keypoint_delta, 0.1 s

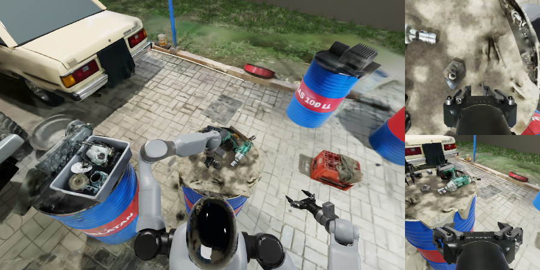R 521 1015 388, -24 57 78, 95 -3 31, 102. L 58 1120 607, 0 100 0, -54 0 -84, 26. Camera 1173, 1 79 62, 100 -1 0

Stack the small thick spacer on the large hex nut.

L490507492503500503498500495
